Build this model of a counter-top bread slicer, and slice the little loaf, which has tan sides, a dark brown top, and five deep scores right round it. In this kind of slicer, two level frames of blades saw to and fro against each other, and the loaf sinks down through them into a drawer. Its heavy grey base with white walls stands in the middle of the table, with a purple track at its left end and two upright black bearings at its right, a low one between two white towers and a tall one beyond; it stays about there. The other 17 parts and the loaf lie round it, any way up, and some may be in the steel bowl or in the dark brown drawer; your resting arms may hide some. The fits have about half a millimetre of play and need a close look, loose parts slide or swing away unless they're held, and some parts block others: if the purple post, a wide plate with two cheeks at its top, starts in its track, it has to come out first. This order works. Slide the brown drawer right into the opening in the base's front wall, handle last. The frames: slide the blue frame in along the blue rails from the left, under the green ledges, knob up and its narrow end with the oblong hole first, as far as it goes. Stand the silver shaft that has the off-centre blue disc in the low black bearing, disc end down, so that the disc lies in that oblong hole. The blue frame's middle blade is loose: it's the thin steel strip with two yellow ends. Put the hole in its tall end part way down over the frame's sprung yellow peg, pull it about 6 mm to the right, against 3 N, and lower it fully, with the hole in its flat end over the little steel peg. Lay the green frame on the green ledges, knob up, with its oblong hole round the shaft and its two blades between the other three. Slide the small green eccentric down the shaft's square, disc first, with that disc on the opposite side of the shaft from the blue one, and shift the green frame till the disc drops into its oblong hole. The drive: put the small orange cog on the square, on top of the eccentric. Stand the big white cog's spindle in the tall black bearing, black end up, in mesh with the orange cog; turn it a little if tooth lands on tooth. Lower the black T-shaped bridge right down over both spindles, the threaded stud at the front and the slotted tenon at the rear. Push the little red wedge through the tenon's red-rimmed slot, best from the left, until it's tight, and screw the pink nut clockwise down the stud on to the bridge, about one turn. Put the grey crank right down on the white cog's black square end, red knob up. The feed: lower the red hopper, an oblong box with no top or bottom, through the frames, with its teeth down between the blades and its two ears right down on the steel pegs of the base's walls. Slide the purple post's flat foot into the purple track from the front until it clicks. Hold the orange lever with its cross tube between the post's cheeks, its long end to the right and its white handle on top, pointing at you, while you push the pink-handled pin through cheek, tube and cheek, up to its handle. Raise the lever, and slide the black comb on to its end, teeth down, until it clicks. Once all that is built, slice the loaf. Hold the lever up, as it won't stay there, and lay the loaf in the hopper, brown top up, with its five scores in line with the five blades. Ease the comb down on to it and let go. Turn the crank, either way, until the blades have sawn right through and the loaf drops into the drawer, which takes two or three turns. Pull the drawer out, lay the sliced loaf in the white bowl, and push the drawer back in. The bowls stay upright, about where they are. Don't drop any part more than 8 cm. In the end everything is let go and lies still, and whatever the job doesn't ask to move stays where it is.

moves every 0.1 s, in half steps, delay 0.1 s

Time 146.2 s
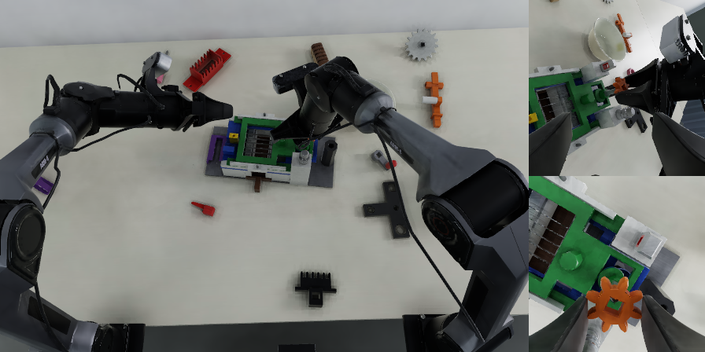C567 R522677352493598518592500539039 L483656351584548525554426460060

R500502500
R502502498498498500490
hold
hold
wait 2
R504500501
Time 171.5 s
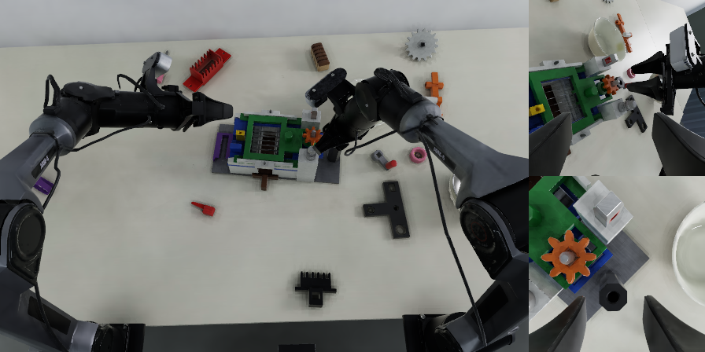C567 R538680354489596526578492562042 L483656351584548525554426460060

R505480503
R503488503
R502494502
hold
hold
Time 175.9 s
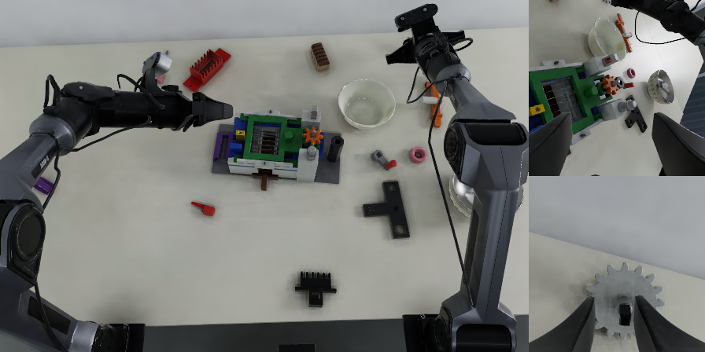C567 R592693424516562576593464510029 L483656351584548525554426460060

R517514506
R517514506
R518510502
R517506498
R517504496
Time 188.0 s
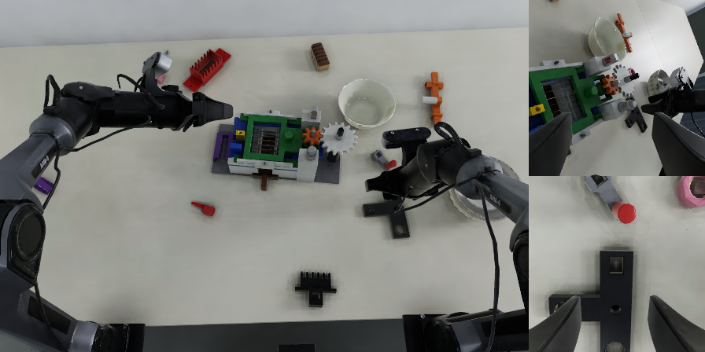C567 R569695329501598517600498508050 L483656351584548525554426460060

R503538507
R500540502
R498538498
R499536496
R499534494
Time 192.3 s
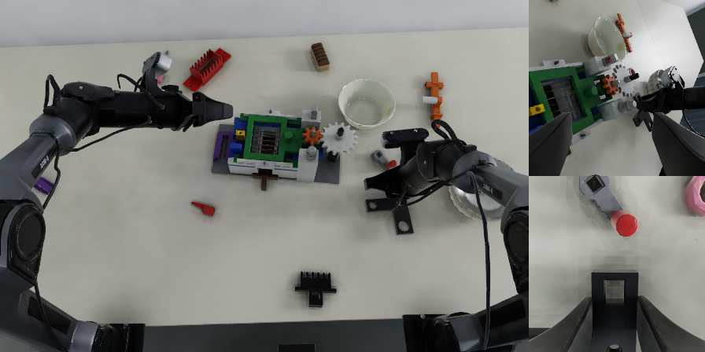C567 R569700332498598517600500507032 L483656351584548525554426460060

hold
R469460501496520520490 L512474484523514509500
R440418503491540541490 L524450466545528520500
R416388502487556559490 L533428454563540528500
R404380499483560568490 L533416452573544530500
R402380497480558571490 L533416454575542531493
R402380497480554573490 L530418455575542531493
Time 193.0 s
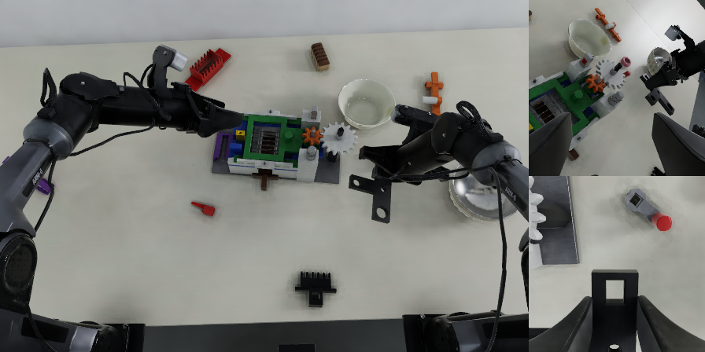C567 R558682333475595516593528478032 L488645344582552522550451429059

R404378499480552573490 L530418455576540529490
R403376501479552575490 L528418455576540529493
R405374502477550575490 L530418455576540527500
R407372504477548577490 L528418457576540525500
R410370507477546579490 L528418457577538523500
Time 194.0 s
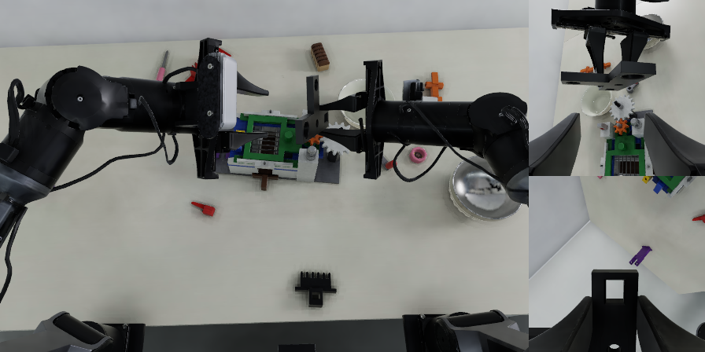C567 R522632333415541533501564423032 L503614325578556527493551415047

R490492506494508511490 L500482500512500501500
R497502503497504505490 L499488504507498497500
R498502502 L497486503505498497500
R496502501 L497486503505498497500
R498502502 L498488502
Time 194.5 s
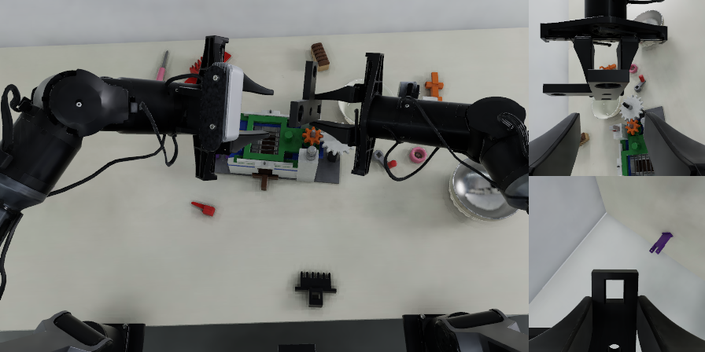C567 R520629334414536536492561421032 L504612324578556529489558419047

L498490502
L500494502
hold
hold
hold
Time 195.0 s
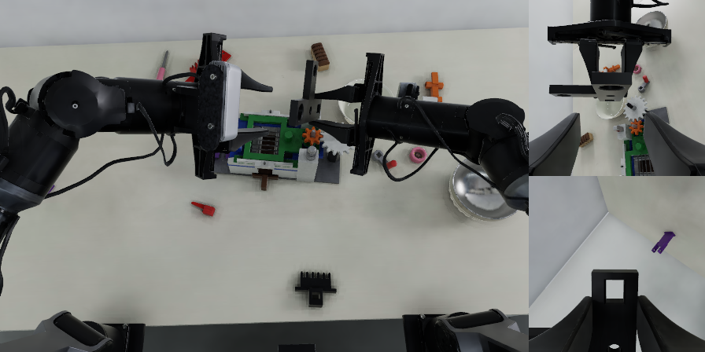C567 R520629335414535537491561421032 L504610324578554530490559420047

L517508506502498500500
L532516511503496503500
L534520512503494503500
L531528515501496504500
L527532516
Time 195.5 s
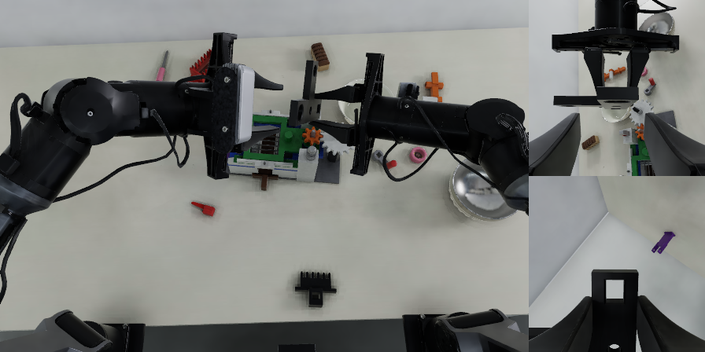C567 R520629335414535537491561421032 L507610325578552533492562422047

L523534515495498505500
L522532513495498505500
L518530510495498503500
L514524509
L514524509
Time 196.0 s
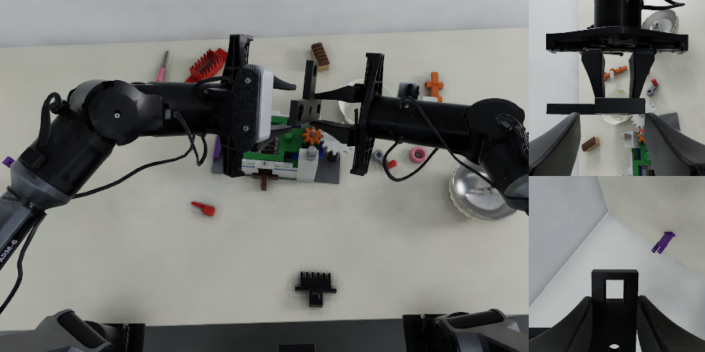C567 R520629335414535537491561421032 L511613327578553534492562422047

L516528510
L517530508495500505500
L513526507495500505500
L509522504
L505518503
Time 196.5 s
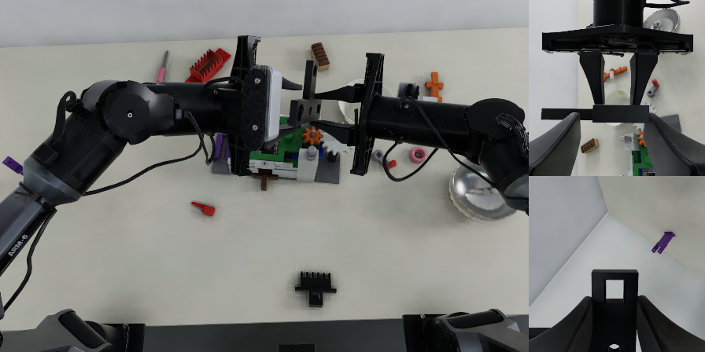C567 R520629335414535537491561421032 L513615328577553534492562422047

L503514503
L503514505497500503460
L503514505497500503460
L503512505500500502469
R497502497 L503510505500500502470
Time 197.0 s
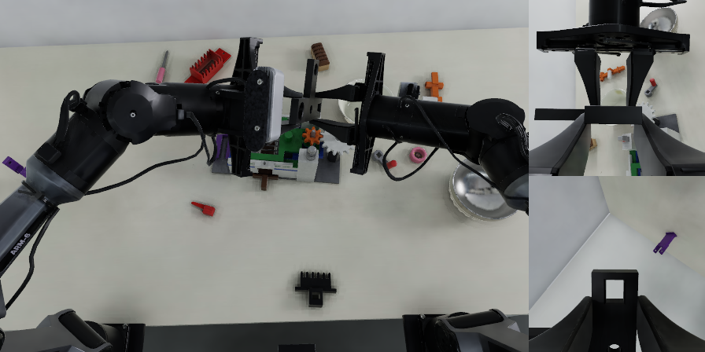C567 R520629335414535538490560421032 L514615328577554533491561421032

L503508505500500502470
R497500497 L501508504
R497498495 L502506502
R497496495 L502504500
R497496495
R497496495
R497496495
R497496495
R497496495
R497496495
R497496495
R497498495
R497498495
R497498495
R497498495
R497498495500498500514
R498498498500498500510
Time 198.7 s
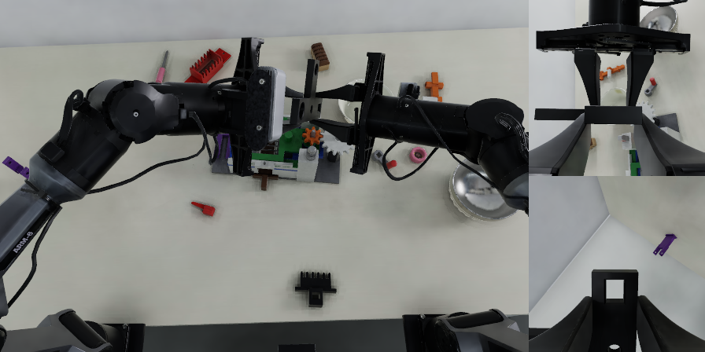C567 R520630335415535538490560421032 L514616328577555533491561421032

R498498498500498500508
R505498505 L497496497
R505498505 L497496497
R505498505 L497496497
R503498505 L497496497
R503498505 L496496499
R519492498 L498496500
R535486491 L498498498
R555482483503502497500 L498496498
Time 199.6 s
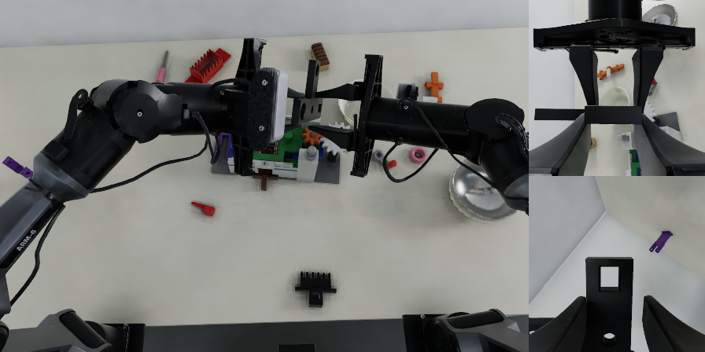C567 R521629333413535536492561421041 L514617328577555533490561422032

R570484481504502493500 L498496498
R564512500520492474500 L498496498
R553538520536482457500 L500496498
R544556534549474443509 L500496498
R544566542552470440509 L500496498
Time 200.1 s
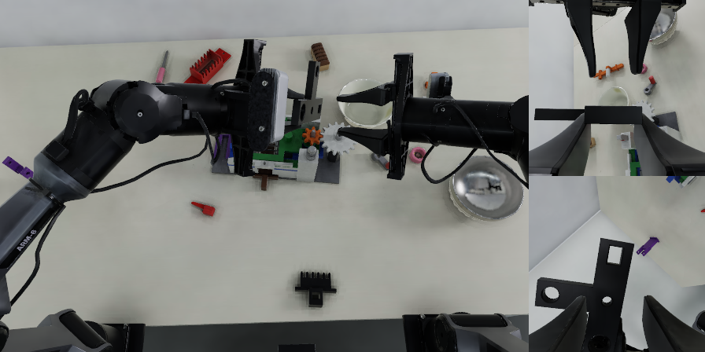C567 R530626330415541533508572432043 L514617328576555533490561421032

R546568543555468438505 L498496498
R546568543555468438500 L498496498
R546566543554466440511
R547566547554466440511
R547564549556466441506
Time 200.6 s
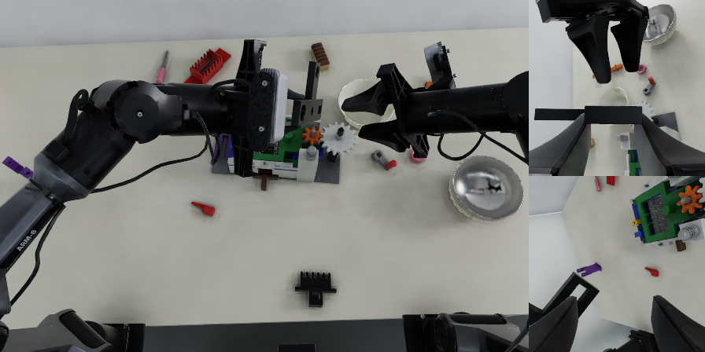C567 R537636335426560529553580471057 L514617328577555533490561421032

R548564552556466439500
R548562552556464439500
R548560552556462439500
R538544543540476458500
R526530532522492476500
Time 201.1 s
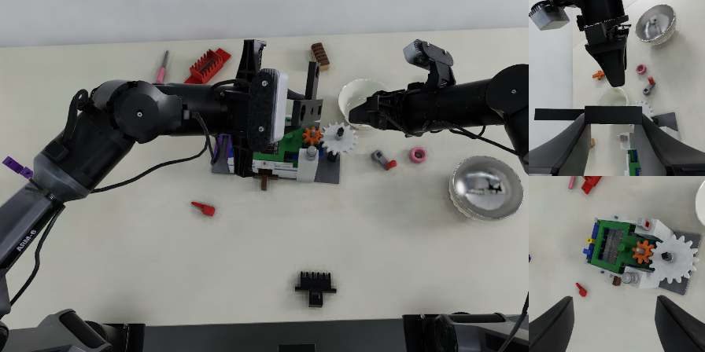C567 R544645342441573534581556519060 L514617328577555533490561421032

R518522522508502490500
R513520517503506495500
R513518517503506497500
R513518517501508496500
R511518515501506496500
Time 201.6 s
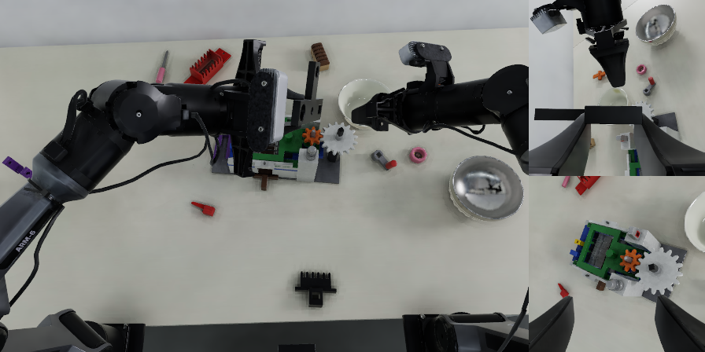C567 R545646344444574537583549526060 L514617328577555533490561421032

R507512508
R503506503 L506528511518506522490
L511556523533512544490
L515578536546516561490
L517590545552518569490
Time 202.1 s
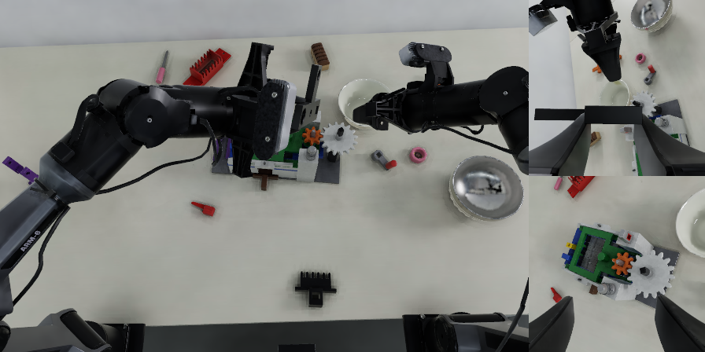C567 R546648345446575539584548525060 L515621329571561535479566428032

L518592549554518571490
L518588549554520571490
L520584549554520569490
L520582549556522570490
L522580548556524570490
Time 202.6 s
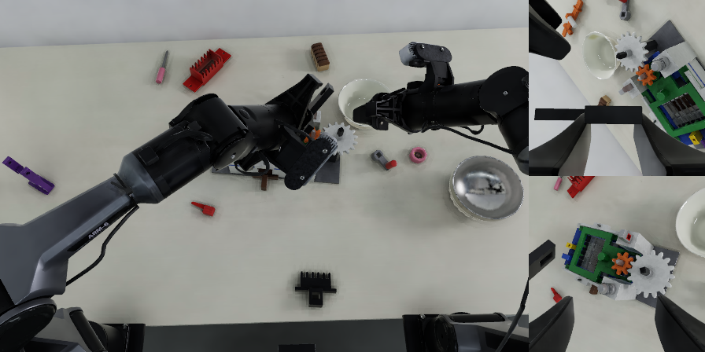C567 R546648345446575539584548524060 L518639336543575551437565458032

L523580546556526570490
L524582542554526569490
L522586540554526571490
L524586540554526573490
L522584540555526574490
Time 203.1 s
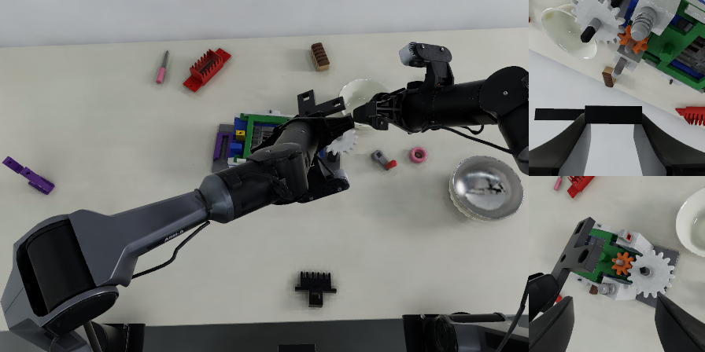C567 R546648345446575539584548524060 L523655343520567572408537491032

L517578533547522564490
L513570525540518552490
L507546516525512534490
L502524509514506519490
L499510504508504512490
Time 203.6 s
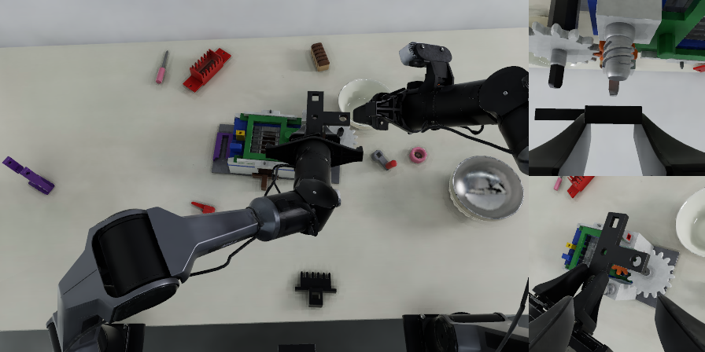C567 R546648345446575539584548524060 L526668348511552584401506509032

L498506502506502510490
L498508500504502509490
L498508500504502509490
L498508500503502507490
L498506500503502505490
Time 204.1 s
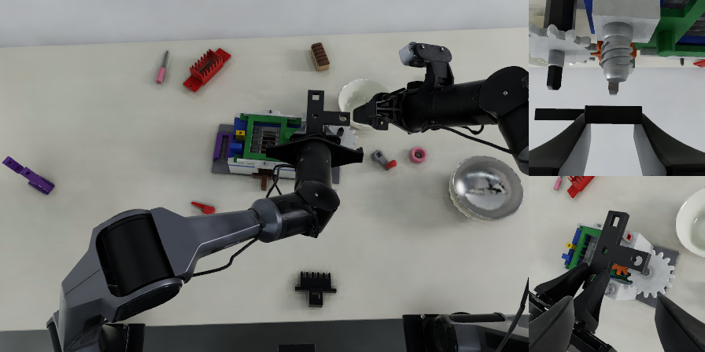C567 R546648345446575539584548524060 L526669348510551585401503510032

L498504500
hold
hold
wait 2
L501504496
L500510492
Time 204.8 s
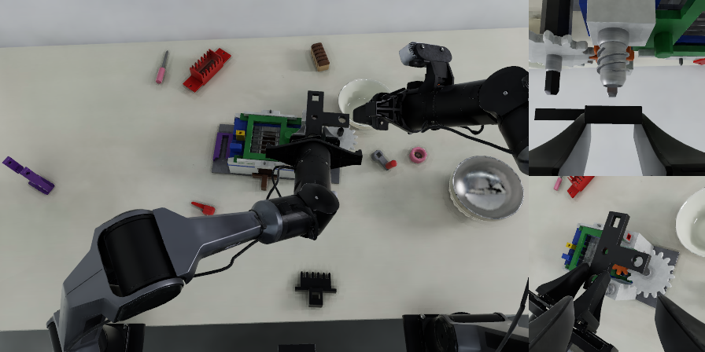C567 R546648345446575539584548524060 L526669348510550586401501511032

L500510492
L500510492498502500490
L500510492
L499508494
L503502495
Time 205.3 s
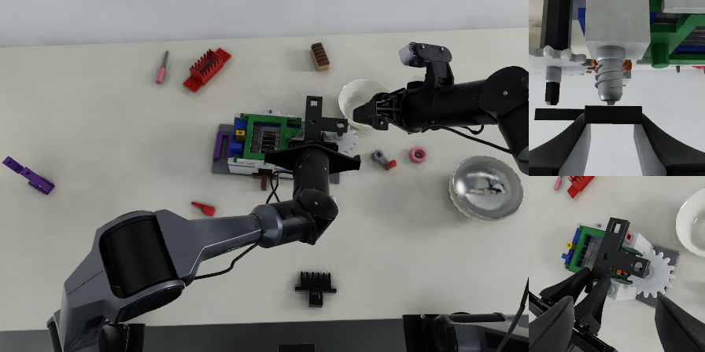C567 R546648345446575539584548524060 L526672347510551586401501511032

L505500497
L504498499
L504498499
L504498499
L504498499
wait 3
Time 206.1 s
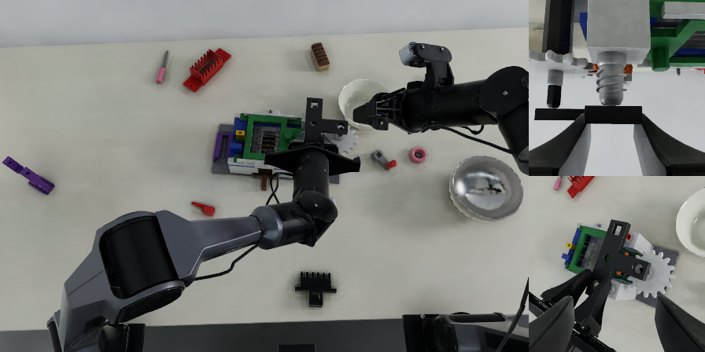C567 R546648345446575539584548524060 L526672346510551586401501511032

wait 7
L500506500
L500514500
L500520500
L500530500
L498536500
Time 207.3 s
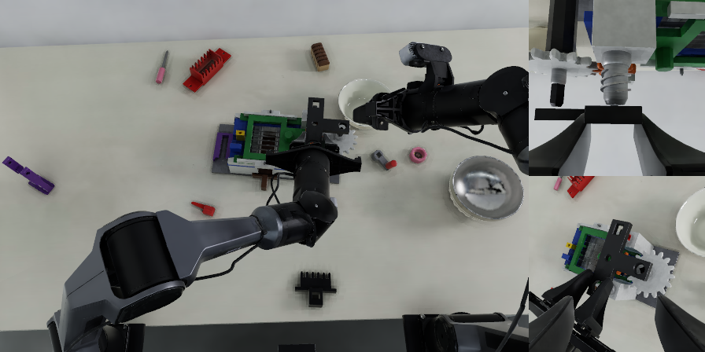C567 R546648345446575539584548524060 L526672346511550586401502512032

L498538500
L496530499
L498532500
L498538500
L498540500
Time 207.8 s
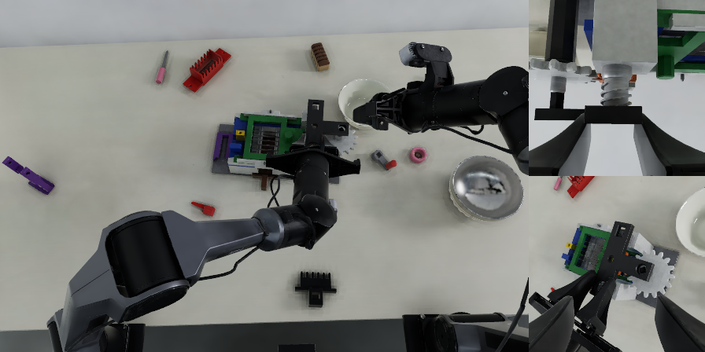C567 R546648345446575539584548524060 L526674346511549586401503512032

L498546500
L498552500
L498556500495502503490
L498554498493502503490
L498554498491502502490
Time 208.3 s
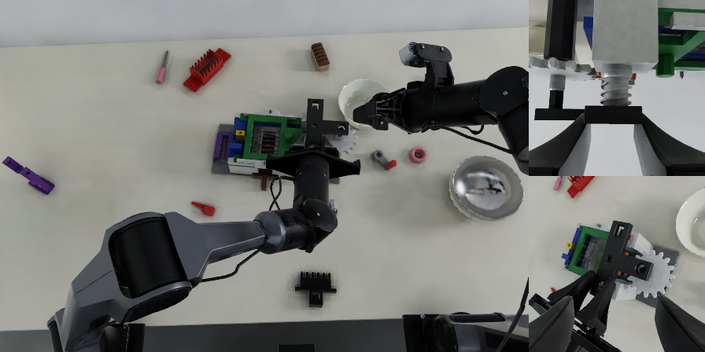C567 R546648345446575539584548524060 L526674346511546588401503511032

L498554498491502504490
L498554498491504504490
L498554498491504504490
L498554498491502504490
L498554498489502504490
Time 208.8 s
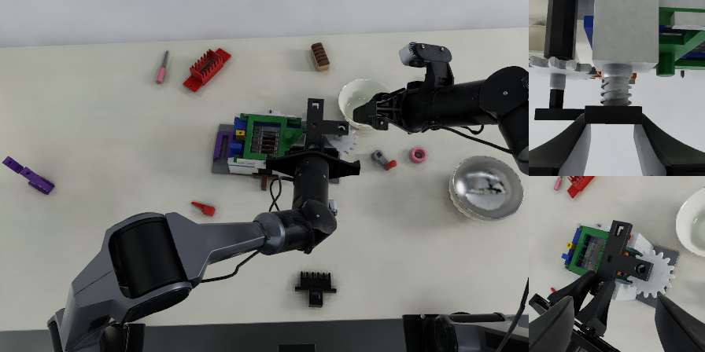C567 R546648345446575539584548524060 L526674346511545588401503511032

L498554498489502506490
L498554498489502506490
L498554498489502506490
L498554498489502504490
L498554498489502504490
L498554498489502504490
L500500500500500500490
hold
L500506500
L500508502
L500494502
L500478502
L500480502
L497482503
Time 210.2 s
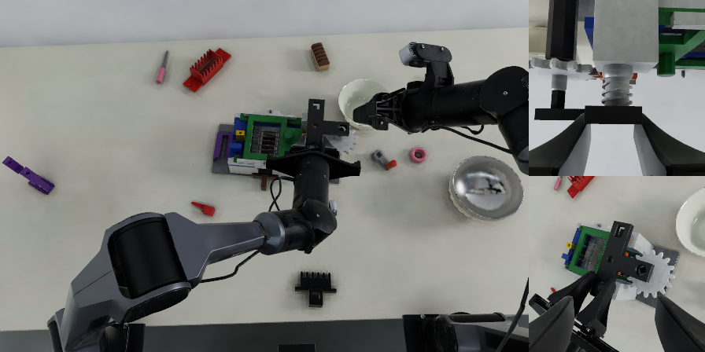C567 R546648345446575539584548524060 L527673346512546588401502512032

L497488503
L497492503
L497492503
L497492503
L497494503
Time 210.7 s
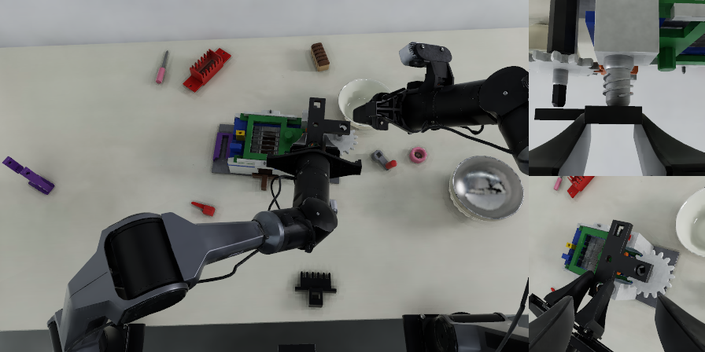C567 R546648345446575539584548524060 L527672346512546588401502512032

L497494503
L497496503
hold
hold
hold
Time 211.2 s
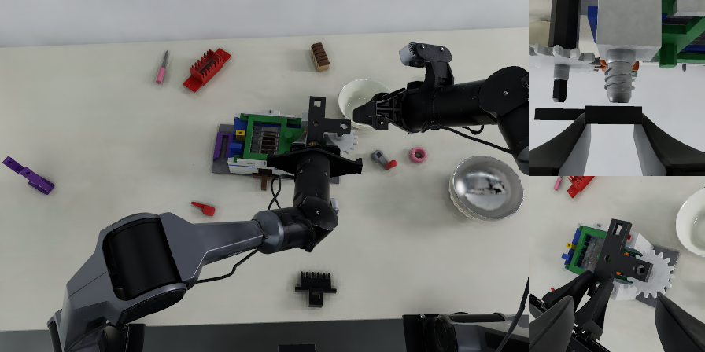C567 R546648345446575539584548524060 L527671346512546588401503512032

hold
L496502501495500503490
L493504503489500504490
L493502503491500504490
L496502501493500503490
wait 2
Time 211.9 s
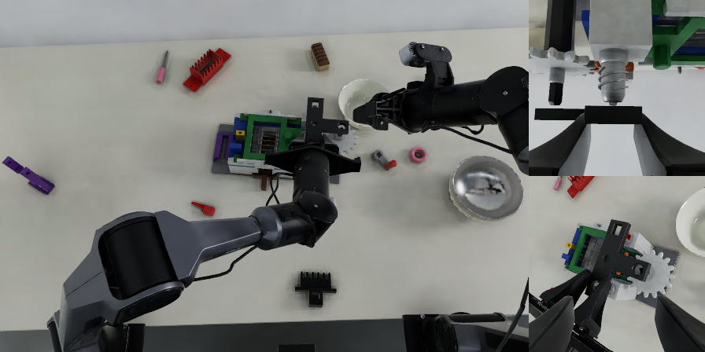C567 R546648345446575539584548524060 L526672346511550586401501512032

hold
hold
hold
L502500502
hold
hold
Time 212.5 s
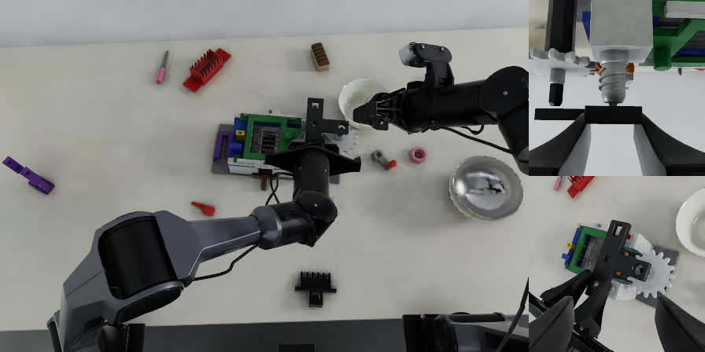C567 R546648345446575539584548524060 L526672346511551585401502512032

hold
L500508500
L500514500
L500518500
L500524500
L500528500
L498534500502502502490
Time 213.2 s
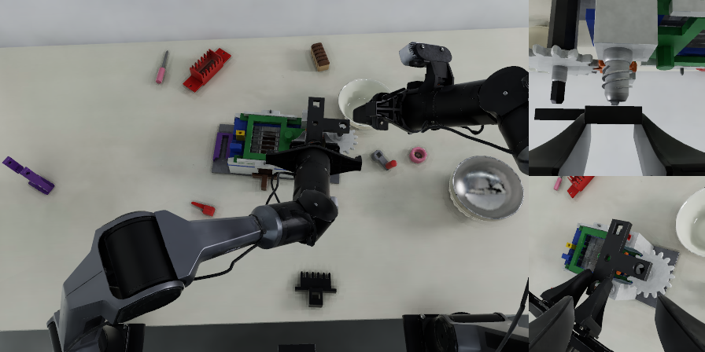C567 R546648345446575539584548524060 L527672346512550586401503511032

L496538499
L496538499
L496538499
L496540499
L498544498
